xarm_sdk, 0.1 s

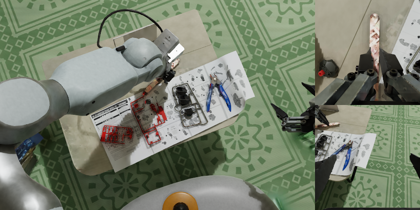R 302 -327 198, 78 23 -59, 28 -96 0, 92. L 499 -85 19, 14 -28 -95, -89 -46 0, 10. Camera 174 47 1138, 20 -6 -98, -29 -96 0
right.set_servo_cartesian([302.0, -327.4, 197.9, -179.9, -53.9, 16.1])
right.set_gripper_position(850)
left.set_servo_cartesian([499.5, -85.3, 19.3, 179.8, -18.0, -62.7])
left.set_gripper_position(96)

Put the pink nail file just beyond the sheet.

left.set_servo_cartesian([509.7, -106.9, 23.3, 179.8, -18.0, -62.6])
left.set_gripper_position(46)
